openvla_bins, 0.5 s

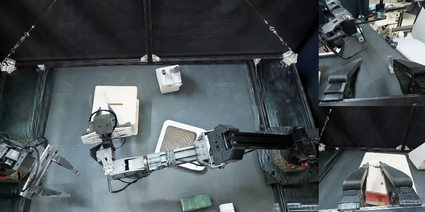R -177 11 901, -20 -79 58, 98 -17 11, 21. L -250 224 792, 91 41 6, -35 83 -43, 54. Camera 972, 0 -45 -89

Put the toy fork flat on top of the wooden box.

128 132 136 129 128 129 0 127 139 121 129 135 141 211
